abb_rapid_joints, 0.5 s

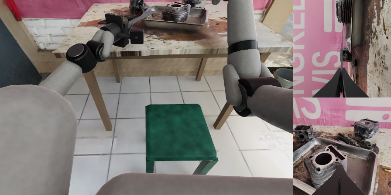R joints -42 -6 6 -92 6 53 -5, 772 -123 171, 97 17 -17, 17 -99 0, 0. L joints -17 48 -10 -125 -37 4 -21, 645 146 82, 90 -44 -5, -4 2 -100, 3. Torso joints 269. Base. Camera 67 56 284, 69 4 -72, 4 -100 -1
T_ROB_R: MoveAbsJ [-42.4,-6.4,5.5,-91.7,5.8,53.0,-4.8], vmax, fine, tool0;
T_ROB_R: g_MoveTo 0.0;
T_ROB_L: MoveAbsJ [-17.1,47.8,-9.8,-124.5,-37.3,4.0,-20.9], vmax, fine, tool0;
T_ROB_L: g_MoveTo 2.5;
Set_torso [269.4];
Set_base [0.0,0.0,0.0];

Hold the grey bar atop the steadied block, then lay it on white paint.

T_ROB_R: MoveAbsJ [-42.1,-6.0,5.5,-93.1,6.2,53.7,-4.8], vmax, fine, tool0;
T_ROB_L: MoveAbsJ [-0.6,59.4,4.9,-137.3,-31.7,9.3,-16.0], vmax, fine, tool0;
T_ROB_L: g_MoveTo 0.0;
